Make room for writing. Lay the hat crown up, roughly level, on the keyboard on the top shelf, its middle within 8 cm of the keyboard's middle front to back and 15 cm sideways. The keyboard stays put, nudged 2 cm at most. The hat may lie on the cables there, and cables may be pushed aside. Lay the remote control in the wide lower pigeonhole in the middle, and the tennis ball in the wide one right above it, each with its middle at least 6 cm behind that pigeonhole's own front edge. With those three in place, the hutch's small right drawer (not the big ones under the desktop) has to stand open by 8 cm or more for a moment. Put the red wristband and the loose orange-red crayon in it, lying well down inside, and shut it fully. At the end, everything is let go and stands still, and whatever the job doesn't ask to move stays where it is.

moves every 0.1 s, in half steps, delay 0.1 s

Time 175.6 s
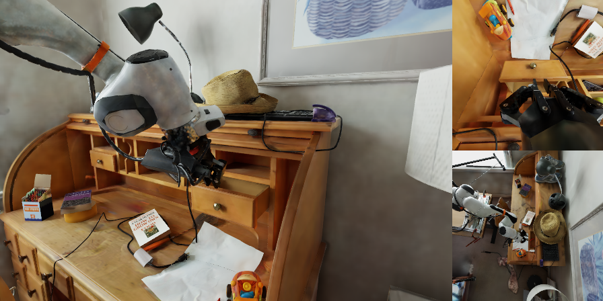C511 R490556391529583549416498554025e377456313

R475522435500488493500
R480536431500486493500
R489528446500488493500
R499536452501486490500
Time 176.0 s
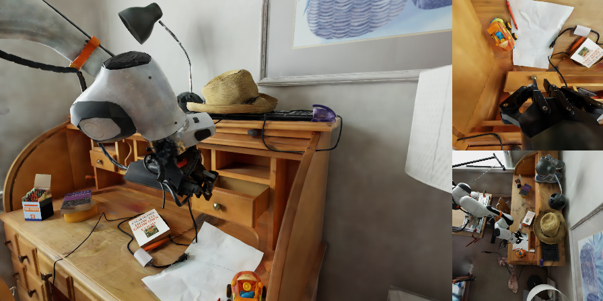C511 R486560380527583549414498551025e374454310

R505542457501484490500
R509554457503480489500
R515546467504484491500
R520552467505484492500
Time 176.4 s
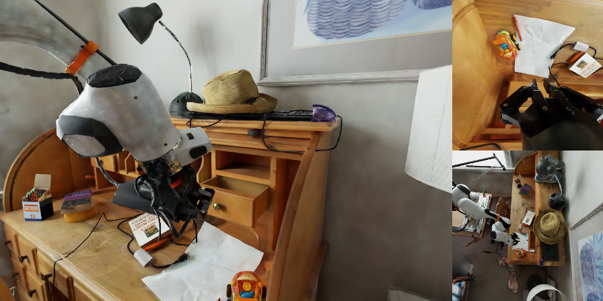C511 R483568371525583549411500545025e375454306

R524556467507482491500
R524562462506480490500
R525550471507484491500e543534470
R526552470507484491500e544536469
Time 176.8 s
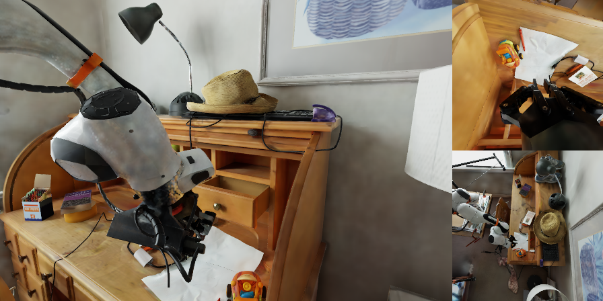C511 R483577363522583551407501538025e379457301

R528554469506484490500
R531560463506482490500
R534548471506486490500
R537554468507486491500
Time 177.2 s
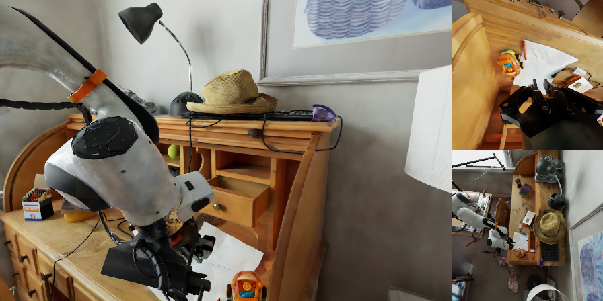C511 R482587355519583552405503531025e384462297

R542560468507484491500
R542568465506482490500
R547574474506484490500
R548574483507488491500
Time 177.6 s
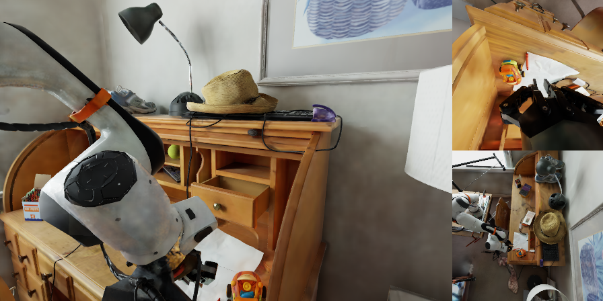C511 R483595350518583553404504526025e388466293

R551568493505492492500
R549550501505494492500
R549542503504494491500
R548536506502496492500
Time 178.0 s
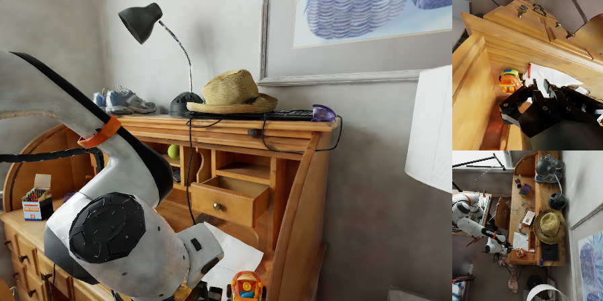C511 R485604347516582555403503523025e394473289

R545532506502496492500
R544530507500496493500
R541530506500496493500
R539528507500496493500
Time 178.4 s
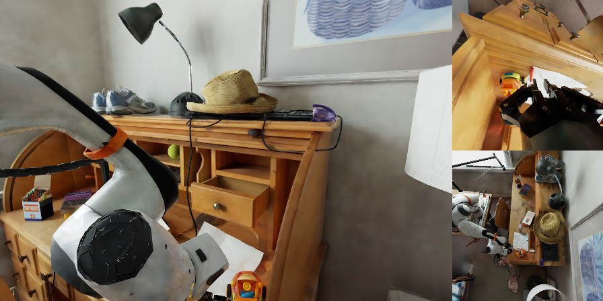C511 R487608347516581556403503523025e396476287

R539528507500496493500
R539530507500496493500
R538524505499496491500
R535520505499496491500
